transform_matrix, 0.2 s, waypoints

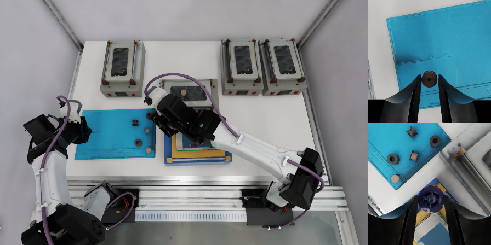R 261 91 178, 43 55 -72, 78 -63 -1, 38. L 254 413 106, 69 -7 -72, -12 -99 -2, 22. Camera 20 24 844, 34 0 -94, 0 -100 0
right matrix: 0.457 0.779 0.430 0.261 0.555 -0.627 0.547 0.091 0.696 -0.011 -0.718 0.178; gripper: 0.038
left matrix: 0.715 -0.123 0.689 0.254 -0.103 -0.992 -0.070 0.413 0.692 -0.021 -0.722 0.106; gripper: 0.022

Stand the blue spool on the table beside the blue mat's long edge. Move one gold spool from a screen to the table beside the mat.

right matrix: 0.394 0.831 0.392 0.232 0.591 -0.556 0.584 0.129 0.704 0.002 -0.710 0.177; gripper: 0.000
left matrix: 0.696 -0.216 0.685 0.222 -0.159 -0.976 -0.147 0.410 0.701 -0.006 -0.714 0.097; gripper: 0.000
